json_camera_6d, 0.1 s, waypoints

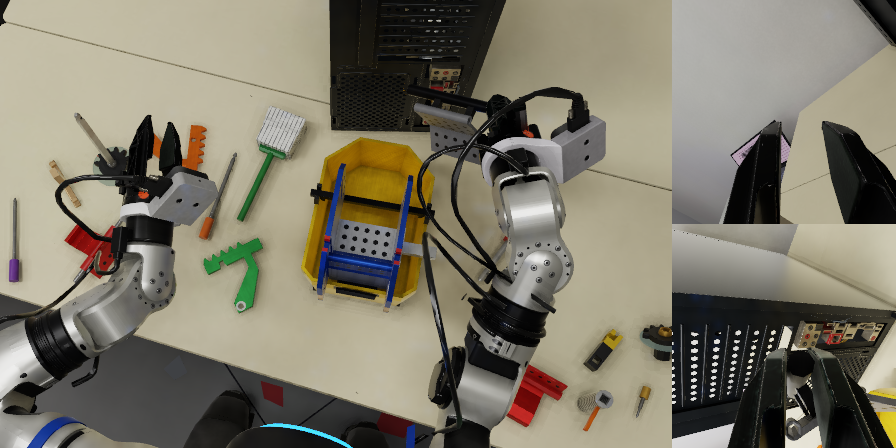R 177 -127 774, 1 -70 72, 25 69 67, 13. L -193 -104 775, 3 -97 24, 67 19 72, 24. Camera 942, 0 -32 -95
{"right": {"position": [0.177, -0.127, 0.774], "rotation": [0.967, -0.179, -0.181, 0.254, 0.693, 0.674], "gripper": 0.013}, "left": {"position": [-0.193, -0.104, 0.775], "rotation": [0.740, -0.140, -0.658, 0.672, 0.193, 0.715], "gripper": 0.024}}

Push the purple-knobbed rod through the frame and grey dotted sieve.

{"right": {"position": [0.158, -0.119, 0.796], "rotation": [0.966, -0.250, 0.065, 0.117, 0.649, 0.752], "gripper": 0.000}, "left": {"position": [-0.194, -0.104, 0.775], "rotation": [0.744, -0.140, -0.653, 0.668, 0.191, 0.720], "gripper": 0.023}}
